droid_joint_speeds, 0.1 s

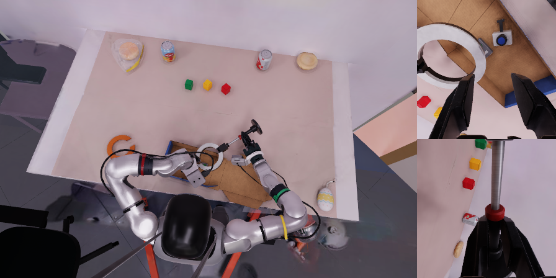R joints -68 -83 85 -13 -14 11 -18, 386 -155 139, 87 46 -16, 2 30 95, 13. L joints -108 58 -83 -31 -18 30 -68, 245 30 131, 17 -17 -97, -57 78 -24, 43. Camera 2 -39 1057, 36 2 -93, 10 -99 2

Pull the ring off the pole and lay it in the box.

[-0.01, 0.00, 0.00, -0.01, 0.01, 0.01, 0.00, 1.00, -0.12, -0.20, -0.04, -0.07, 0.05, 0.26, 0.01, 0.50]
